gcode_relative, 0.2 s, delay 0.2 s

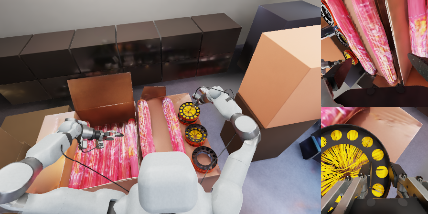R 758 -245 847, 42 31 -85, 72 -68 11, 31. L 418 283 955, 30 -64 -71, 15 77 -62, 99. Camera -117 3 1839, 66 1 -75, -2 -100 -3

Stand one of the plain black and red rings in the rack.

T1 G91 G1 X-8.0 Y40.1 Z28.2 A-3.5 B-9.7 C5.2 S0.0
T2 G91 G1 X0.0 Y0.0 Z0.0 A0.0 B0.0 C0.0 S100.2
